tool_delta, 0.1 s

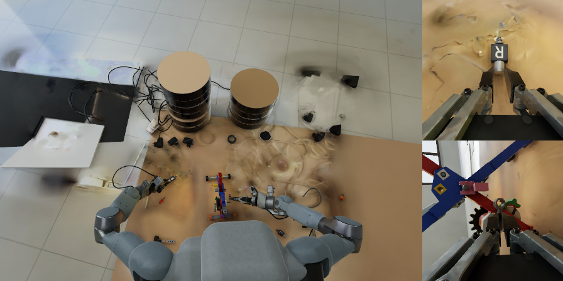R 107 1396 242, -91 38 16, 39 92 1, 7. L -278 1506 370, 55 71 45, 63 1 -77, 16. Camera 1517, 0 92 40, 100 0 0

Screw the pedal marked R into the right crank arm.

R500500500500500500493 L501501501500500500484
